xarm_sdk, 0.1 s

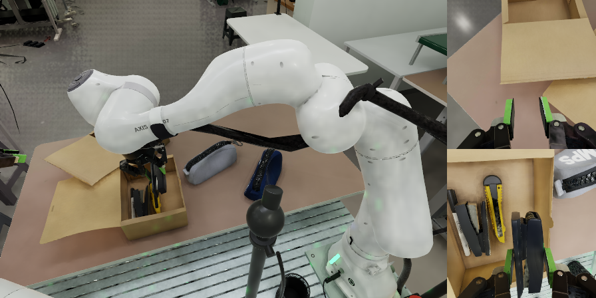R 333 132 147, 0 -29 -96, 0 -96 29, 37. L 462 505 208, 49 -51 -70, -72 -69 0, 31. Camera -216 87 741, 69 -21 -69, -29 -96 0
right.set_servo_cartesian([333.4, 131.9, 147.3, 163.2, 0.0, -0.1])
right.set_gripper_position(375)
left.set_servo_cartesian([461.9, 505.1, 208.0, 179.9, -45.2, -46.0])
left.set_gripper_position(312)

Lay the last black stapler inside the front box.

right.set_servo_cartesian([332.9, 130.6, 143.6, 162.9, -0.1, 0.1])
right.set_gripper_position(0)
left.set_servo_cartesian([461.9, 505.0, 208.1, 179.9, -45.1, -46.0])
left.set_gripper_position(305)
